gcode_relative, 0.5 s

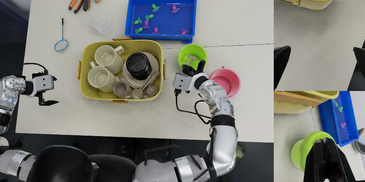R 354 -240 154, 68 47 -57, 71 -21 67, 4. L 267 246 194, 5 -34 -94, -98 -20 2, 83. Camera 149 -200 874, 16 18 -97, 1 -98 -18

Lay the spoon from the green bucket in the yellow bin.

T1 G91 G1 X-2.1 Y14.5 Z31.4 A-5.2 B3.0 C1.6 S0.0
T2 G91 G1 X0.0 Y0.0 Z0.0 A0.0 B0.0 C0.0 S83.1
